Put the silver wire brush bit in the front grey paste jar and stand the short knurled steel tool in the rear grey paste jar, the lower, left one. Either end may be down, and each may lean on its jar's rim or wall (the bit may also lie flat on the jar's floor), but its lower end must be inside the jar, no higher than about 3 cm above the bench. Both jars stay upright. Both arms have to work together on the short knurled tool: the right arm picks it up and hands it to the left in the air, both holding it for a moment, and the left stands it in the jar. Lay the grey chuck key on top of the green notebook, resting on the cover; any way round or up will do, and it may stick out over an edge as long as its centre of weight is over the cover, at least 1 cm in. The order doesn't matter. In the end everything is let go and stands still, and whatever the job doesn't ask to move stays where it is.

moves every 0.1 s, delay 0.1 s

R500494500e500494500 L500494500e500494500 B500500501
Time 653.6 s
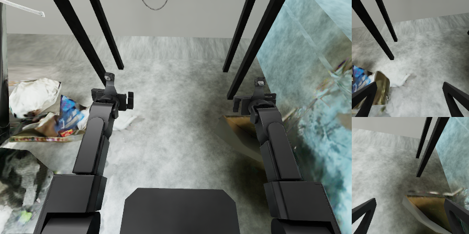C561 R577627353509552585599486498099e582604235 L443626357492552585599515500099e435604239

R500484501e500486501 L499486500e500486500
R500478502e500480501 L499479500e500480500
R500472501e500474501 L499473500e500474500
R500468501e500469501 L499469500e500469500
R500464502e500465501 L499466500e499465500
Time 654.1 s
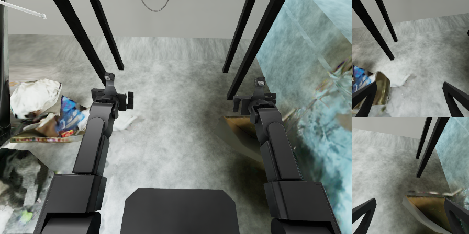C561 R577627353509552585599486498099e582604235 L443626357492552585599515500099e435605239

R501460502e500461501 L499462500e500461500
R500456502e499458501 L500458501e500458500
R499456502e498454501 L500458501e500454500
R500455503e498450501 L499458502e501450500
R501456503e498446501 L498457502e501446500
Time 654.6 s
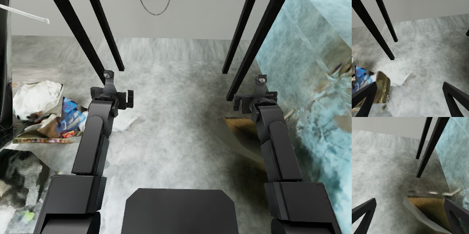C561 R576624353509553584599487498099e582604235 L443623356492553584599515500099e435604239

R502456503e498442500 L496456502e501442499
R502455503e497438500 L496456502e501438499
R501454504e496435500 L496457502e502434498
R501460504e494438499 L497464502e504438497
R502467505e493442499 L497470502e506441497
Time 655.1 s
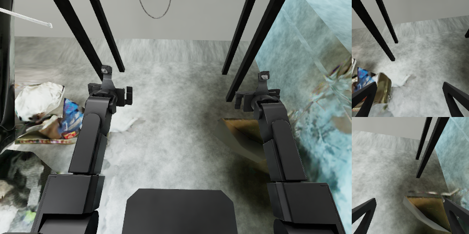C561 R576620352509553584599487498099e583604235 L443618356492553585599515500099e434604240

R502466504e492438499 L496469501e506438496
R502469504e492441499 L496472500e506441496
R502464504e492437499 L496468501e506437496
R502468504e492440499 L496472500e506440496
R502463504e492436499 L496467501e506436496
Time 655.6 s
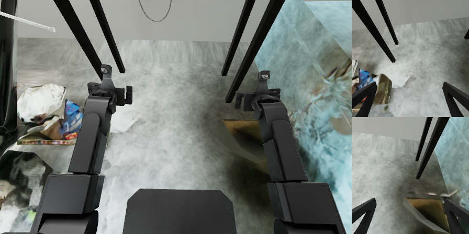C561 R576620352509553584599486498099e583604235 L443617356492552585599515500099e433604240

R502467504e492439499 L496471501e506439496
R502469504e492442499 L496473501e506442496
R502466504e492438499 L496470501e506438496
R502469504e492441499 L496472500e506441496
R502465504e492437499 L496468501e506437496
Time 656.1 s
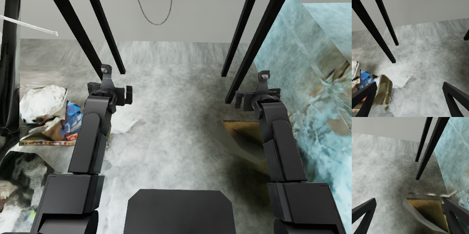C561 R576620352509553585599486498099e583604235 L444617357492552585599515500099e433604240

R503468504e493440499 L496472500e506440496
R502463504e492436499 L496468501e506436496
R502467504e492439499 L496471500e506439496
R502470504e492442499 L496474501e506442496
R502466504e492438499 L496470501e506438496
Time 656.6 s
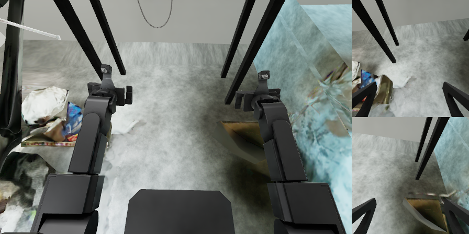C561 R576620352509553584599486498099e583604235 L444617356492552585599515500099e433604240

R502469504e492441499 L496473500e506441496
R502465504e492437499 L496468501e506437496
R502468504e492440499 L496472500e506440496
R502463504e492436499 L496468501e506436496
R502468504e492439499 L496471501e506439496
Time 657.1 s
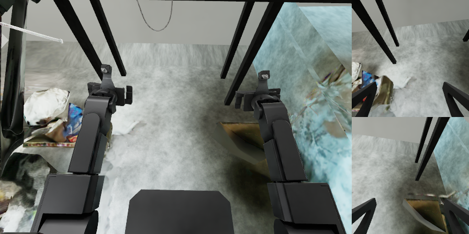C561 R576620352509553584599486498099e583604235 L444617357492552585599515500099e433604240

R502470504e492442499 L496474501e506442496
R502466504e492438499 L496470501e506438496
R502469503e492441499 L496472500e506441496
R502465504e492437499 L496468501e506437496
R502469504e492440499 L496472500e506440496
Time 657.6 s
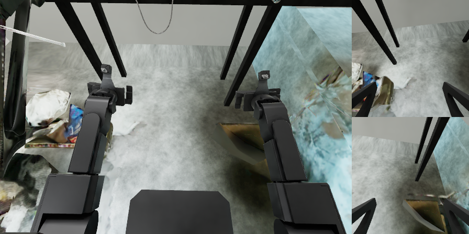C561 R576619352509553584599486498099e583604235 L444617357492552585599515500099e433604240

R502467504e492439499 L496471501e506439496
R502470504e492442499 L496474500e506442496
R502472504e492445499 L496477501e506445496
R502476503e492448499 L496479500e506448496
R502479503e492451499 L496481499e506451496
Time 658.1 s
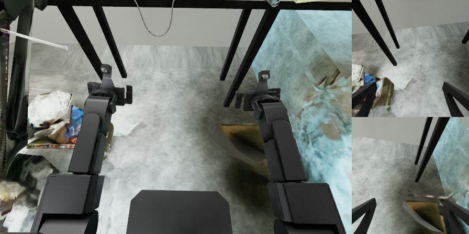C561 R576620352509552585599486498099e583604235 L444617357493551586599515500099e433604240

R502480502e493454500 L497483499e506454496
R502481502e494456500 L497484499e505456497
R502481502e494459500 L497484499e505459497
R501481501e494462500 L498484499e505462497
R500481501e494465499 L498484499e505465497
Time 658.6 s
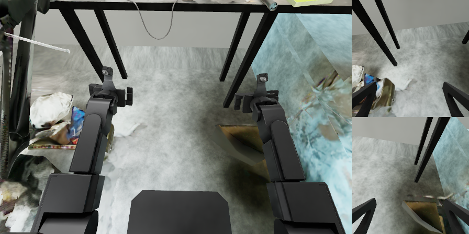C561 R577623353509552585599486498099e583604235 L443620357492551586599515500099e434604240

R499482501e494468500 L499485498e505468497
R497483501e495471500 L501485498e505471498
R498483500e496474500 L503485499e505474498
R500482500e498476500 L503483500e504477500
R500483500e498479500 L502483500e503479500
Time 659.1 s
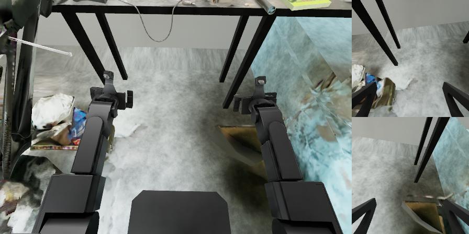C561 R577626353509552585599486498099e582604235 L443624357492552585599516500099e434604239

R500484500e499482500 L500483501e501482500
R500487500e499485500 L500486501e501485500
R499490500e499488500 L500489501e501488500
R499493500e499491500 L500492501
R499496500 L500495501
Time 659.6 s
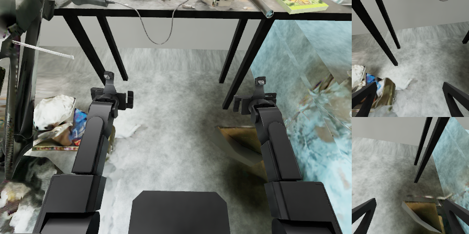C561 R577626353509552585599486498099e582605235 L443624357492552585599515500099e434605239

R499498501 L501497501
L501498501
L501498501
L501498501
L501498501
hold
R497494498499499500500 L500492498499500500500
R496489497498499500500 L499485495498500499500
R492475495497498500493 L498469490497500499493
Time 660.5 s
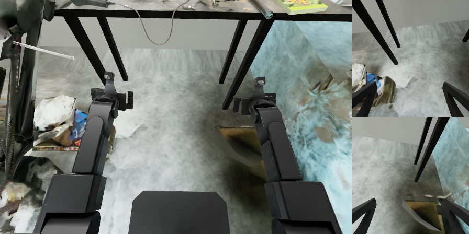C561 R576627352509554584599486499099e582604235 L443625356492554584599515500099e434604239

R489464492496497501493 L497456485496500498493
R485449491496496501488 L495440481495500498488
R483440489495495501492 L491431478494499499492
R480431490496494501487 L488422479495499500487
R480428490496494500492 L489419481496500499492
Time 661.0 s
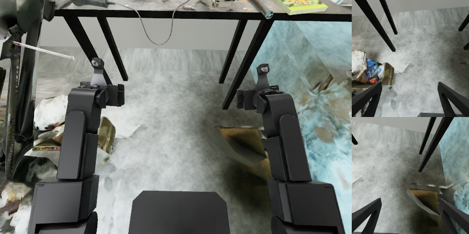C561 R570612346504568573599489505082e582604238 L443607345494570571600510499082e431603240

R479430489496494500488 L490417482497500500487
R479432488496494500492 L489421480496500500492
R479434487495494501487 L491423480496500499487
R479435487495495501492 L484431466486502507492e324274566
R497440478490493490487e645299607 L481429452480500506487e370263554
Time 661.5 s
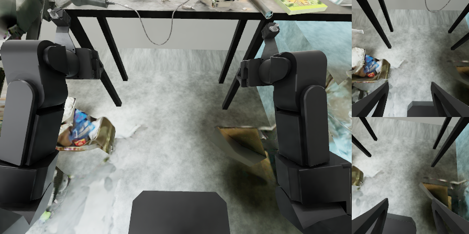C561 R556582342491575565599500514061e591593257 L444574340502573568600500497060e406583257

R495441469484494492492e593293595 L469428442476495505492e412271527
R497444462480496492488e554305574 L456427435474490506487e440290496
R507441462480499490493e530321550 L449422435476486506492e461316468
R513441469485502490490e515355526 L454425440479486503489e477351451
R505446477490500493494e502395510 L462426447483488501494e487380443
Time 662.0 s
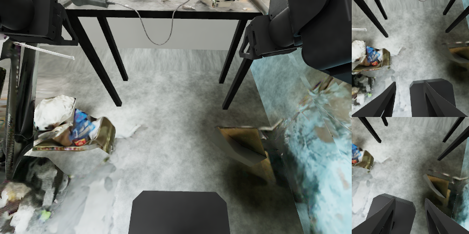C561 R547558334486587548597502525041e621535290 L444547328505587550599501489039e378519273

R499462488497497497494 L470438458488490500493e493413445
R497484491496498500500 L478449469492492499500e497439453
R497491492496499500500e498479499 L484466483496494499500e499464467
R498484496499500500500e498475498 L489484491496496499500
R499490497 L492497495497497499500
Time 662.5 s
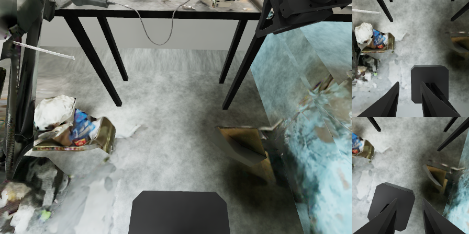C561 R547543329488591540596501527034e621507292 L437524314500593537600501496031e376486257

R499500497 L494500498499497499500
R500504498 L495502498498498499500
R500503498 L495502497
R500503498 L495502498
R500503498 L496502498
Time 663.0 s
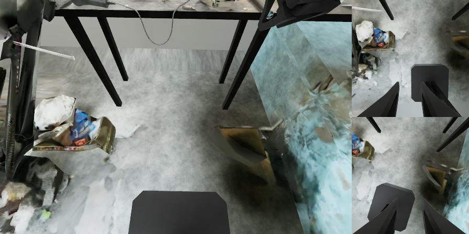C561 R546541328488591540596501527034e621503292 L436523314499593536600502497031e376485256

R500502498 L496502498
R500502498 L497501499
R500501498
hold
hold
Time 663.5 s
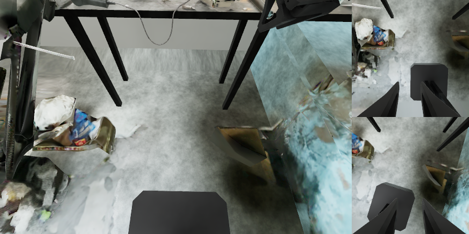C561 R546541328488591540596501527034e621503292 L435524313500594535600501499031e376485255

B505500501
B510501501
B515501501
B519502500
B520502500
B521503500
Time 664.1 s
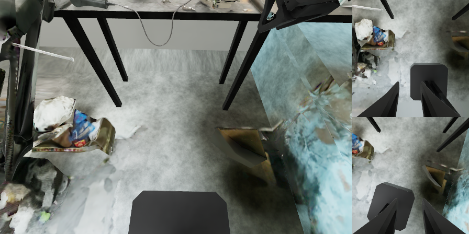C561 R546541328488591540596500527034e621503292 L435524313500594535600501499031e376485255

B521503501
B521503501
B521503500
B520503500
B520503501
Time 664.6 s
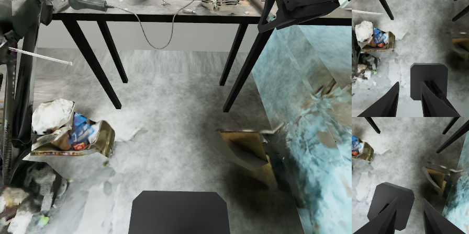C561 R546541328488591540596501527034e621503292 L435524313500594535600501499031e376485255

B520504501
B520504501
B520504501
B521503501
B521503501
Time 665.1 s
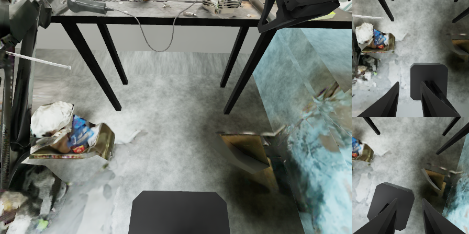C561 R546541328488591540596501527034e621503292 L435524313500594535600501499031e376485255

B521503501
B521503501
B520503501
B520503500
B520503501
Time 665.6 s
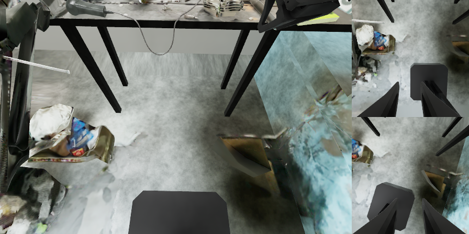C561 R546541328488591540596501527034e621503292 L435524313500594535600501499031e376485255

B520504501
B521504501
B521504501
B521503501
B521503501
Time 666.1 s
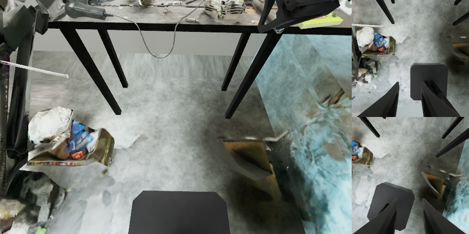C561 R546541328488591540596501527034e621503292 L435524313500594535600501499031e376485255

B520503500
B520503500
B520503501
B520503501
B521504501
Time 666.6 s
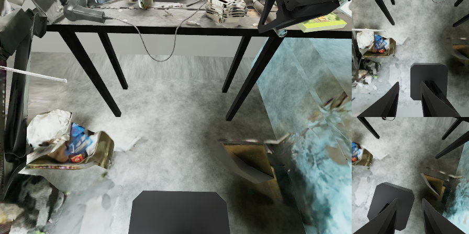C561 R546541328488591540596501527034e621503292 L435524313500594535600501499031e376485255

B521504501
B521504501
B521503501
B520503501
B520503501
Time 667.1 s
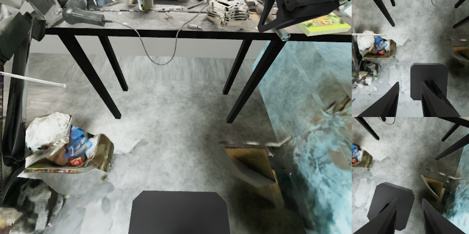C561 R546541328488591540596501527034e621503292 L435524313500594535600501499031e376485255

B520503501
B520503500
B521504500
B521504501
B521504501
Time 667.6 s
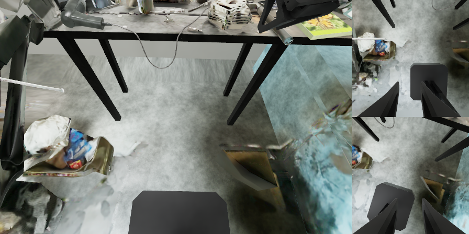C561 R546541328488591540596501527034e621503292 L435524313500594535600501499031e376485255

B521503501
B521503501
B520503501
B520503501
B520503501
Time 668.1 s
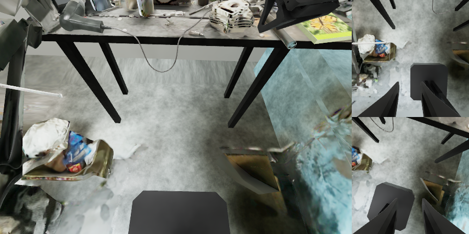C561 R546541328488591540596501527034e621503292 L435524313500594535600501499031e376485255

B520503500
B521504501
B521504501
B521504501
B521503501
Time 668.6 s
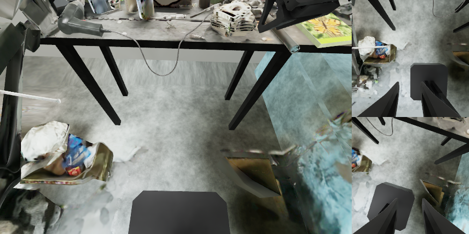C561 R546541328488591540596501527034e621503292 L435524313500594535600501499031e376485255

B520503501
B520503501
B520503500
B520503500
B521504501
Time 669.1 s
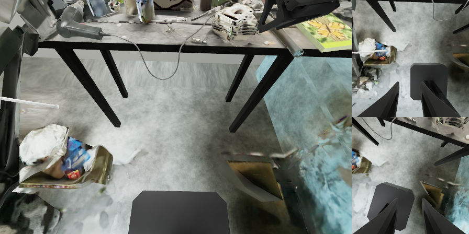C561 R546541328488591540596501527034e621503292 L435524313500594535600501499031e376485255

B521504501
B521504501
B521503501
B521503501
B520503501
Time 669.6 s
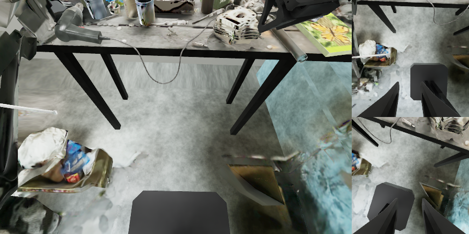C561 R546541328488591540596501527034e621503292 L435524313500594535600501499031e376485255

B520503501
B520503501
B520503501
B521504501
B521504501
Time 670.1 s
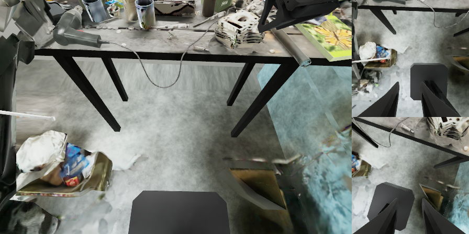C561 R546541328488591540596501527034e621503292 L435524313500594535600501499031e376485255

B521504500
B521503500
B521503501
B520503501
B520503501
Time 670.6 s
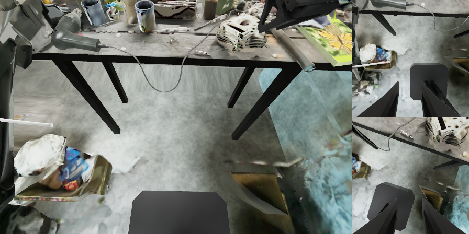C561 R546541328488591540596501527034e621503292 L435524313500594535600501499031e376485255

B520504501
B520504501
B521504501
B521503501
B521503501
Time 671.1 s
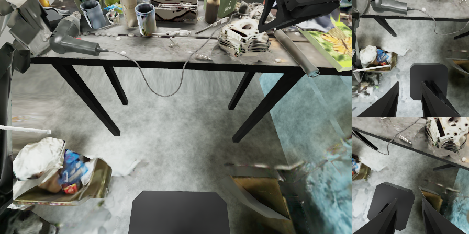C561 R546541328488591540596501527034e621503292 L435524313500594535600501499031e376485255

B521503501
B521503501
B521503500
B520503500
B520503501
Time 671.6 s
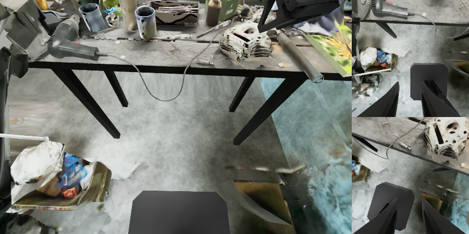C561 R546541328488591540596501527034e621503292 L435524313500594535600501499031e376485255

B520504501
B520504501
B521504501
B521503501
B521503501
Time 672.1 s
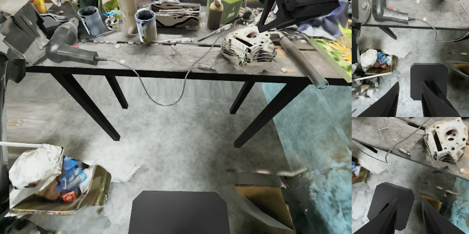C561 R546541328488591540596501527034e621503292 L435524313500594535600501499031e376485255

B521503501
B521503501
B520503501
B520503500
B520503500
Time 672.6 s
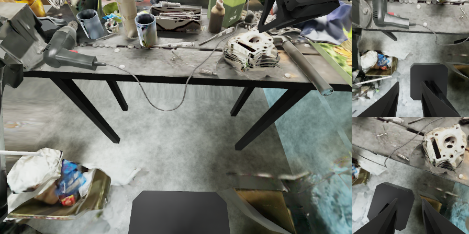C561 R546541328488591540596501527034e621503292 L435524313500594535600501499031e376485255

B520504501
B521504501
B521504501
B521503501
B521503501
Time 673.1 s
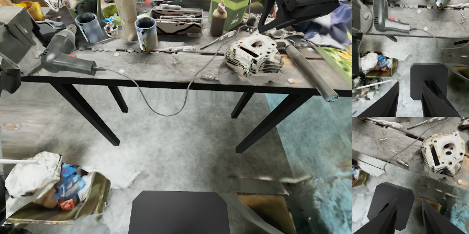C561 R546541328488591540596501527034e621503292 L435524313500594535600501499031e376485255

B521503501
B520503501
B520503501
B520503501
B520504500
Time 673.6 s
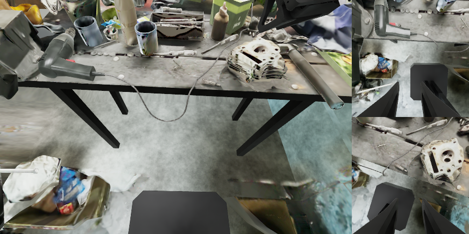C561 R546541328488591540596501527034e621503292 L435524313500594535600501499031e376485255

B521504500
B521504501
B521503501
B521503501
B516503501
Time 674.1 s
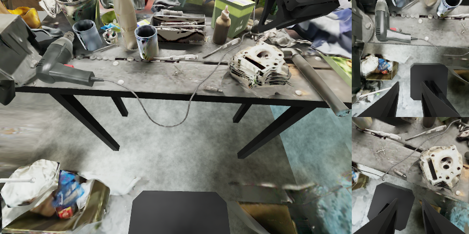C561 R546541328488591540596501527034e621503292 L435524313500594535600501499031e376485255

B510502500
B506502500
hold
hold
hold
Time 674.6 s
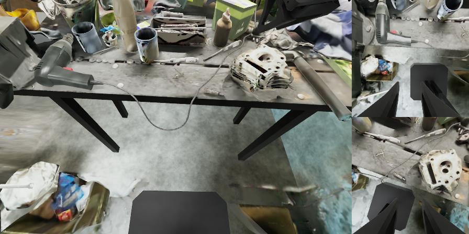C561 R546541328488591540596501527034e621504292 L435524313500594535600501499031e376485255

hold
R497502502500496499500
R494505504500492499500
R487513507499485499500
R483519511498480499500e500505501
R479523514497475499500e498502502
R479522519500472496500
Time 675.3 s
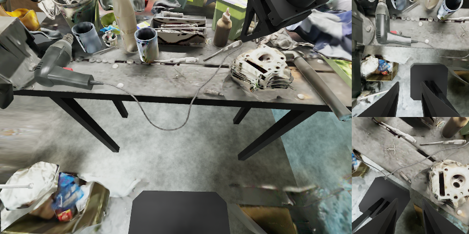C561 R538547329479592534583499555034e620507293 L435524313500594535600501499031e376485255

R478522522500472497500
R476528520498472497500
R473531520497472497500
R474529522498472497500e472504523
R474528523499471497500e467504524
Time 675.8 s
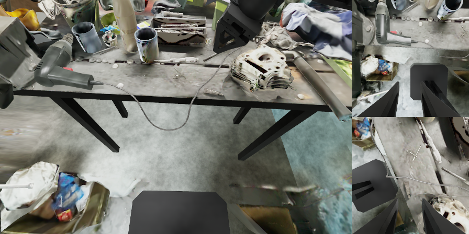C561 R525558336467593518539496592034e614510298 L435524313500594535600501499031e376485255

R476528523499472496500
R474526524499473497500
R474531523499472496500
R476529522499475496500
R477526521499477496500
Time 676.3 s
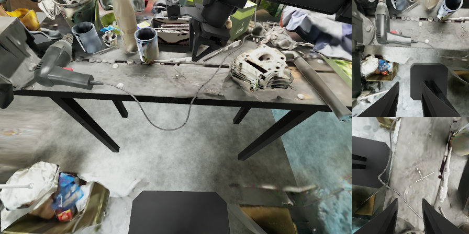C561 R512570343468595499480495598034e596512310 L435524313500594535600501499031e376485255

R482521518499483497500
R485517515498488498500
R491513510499491499500
R491510509499495500500
R494505504
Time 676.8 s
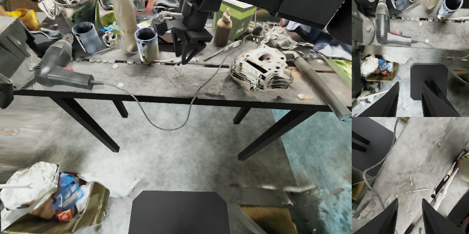C561 R506578349474596489452497588034e578515316 L435524313500594535600501499031e376485255

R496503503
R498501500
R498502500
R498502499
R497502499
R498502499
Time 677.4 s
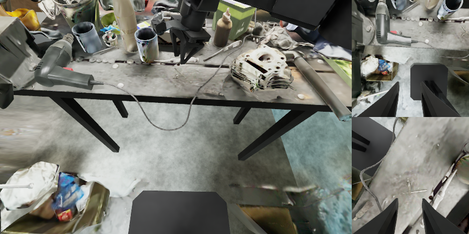C561 R505579350473596488452497587034e576516317 L435524313500594535600501499031e376485255

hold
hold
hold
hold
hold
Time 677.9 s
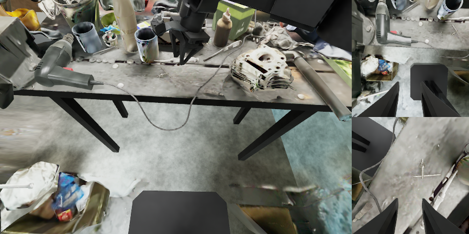C561 R505579349473596488452497587034e575517317 L435524313500594535600501499031e376485255

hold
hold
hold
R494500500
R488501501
